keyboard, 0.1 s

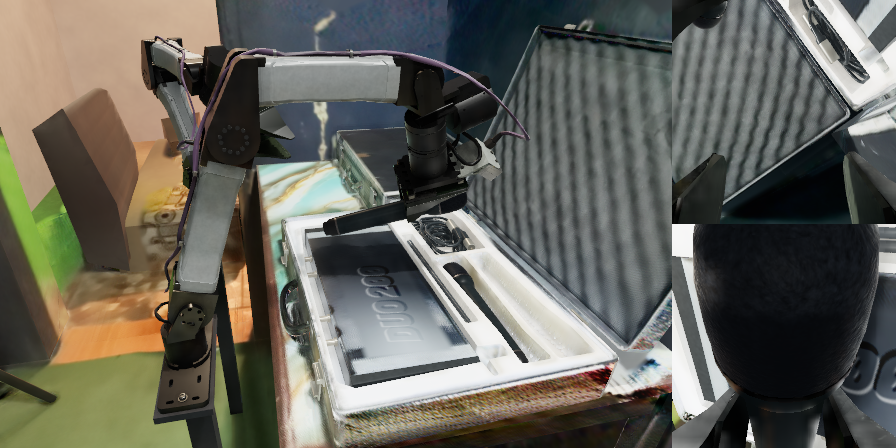R 130 344 702, 21 89 41, 14 38 -91, 36. L -104 286 862, 67 50 -55, -18 83 53, 58. Camera 529, 0 47 88, 100 0 0

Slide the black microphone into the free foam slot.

R> d7 f1 s6 e4 j1 x18
